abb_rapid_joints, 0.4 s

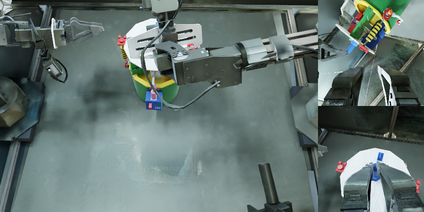R joints 12 19 -15 -61 85 92, 90 27 294, 84 23 -49, 26 -96 0, 5. L joints 40 -39 69 61 -31 90, 124 171 247, 22 -95 -20, 73 30 -62, 26. Camera -374 3 836, 44 2 -90, 3 -100 -1
T_ROB_R: MoveAbsJ [11.6,18.6,-15.4,-61.4,85.4,92.3], vmax, fine, tool0;
T_ROB_R: g_MoveTo 4.6;
T_ROB_L: MoveAbsJ [40.3,-39.4,68.7,61.2,-31.1,89.6], vmax, fine, tool0;
T_ROB_L: g_MoveTo 26.1;

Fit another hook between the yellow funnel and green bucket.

T_ROB_R: MoveAbsJ [11.5,18.9,-15.5,-60.8,85.6,92.1], vmax, fine, tool0;
T_ROB_R: g_MoveTo 3.4;
T_ROB_L: MoveAbsJ [29.2,-45.2,68.7,49.2,-14.9,77.4], vmax, fine, tool0;
T_ROB_L: g_MoveTo 26.8;
